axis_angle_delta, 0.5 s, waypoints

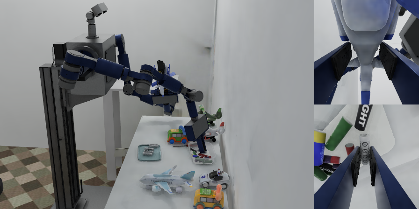R 587 -142 27, 27 -5 -96, 46 88 9, 13. L 354 86 313, -7 -59 80, -99 -2 -10, 45. Camera 524 -1775 868, -10 93 -34, 99 11 0

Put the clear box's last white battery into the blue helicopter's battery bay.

right position: -6.5 3.5 15.5; rotation: 0.59 0.30 -0.75 18.5; gripper: 0.0
left gripper: 0.0
